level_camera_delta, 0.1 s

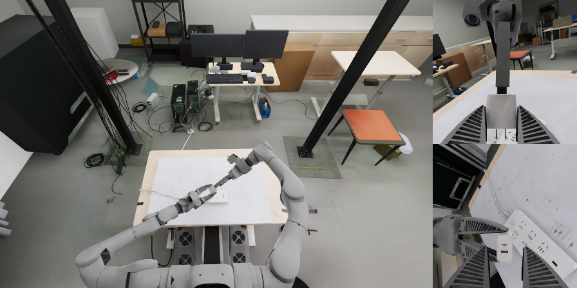R 28 1098 555, -69 69 -24, 48 68 55, 54. L -13 1126 537, 74 31 60, 54 26 -80, 47. Camera 1260, 1 78 62, 100 -1 0

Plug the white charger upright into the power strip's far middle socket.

R488511495498500500497 L500500500500500500456
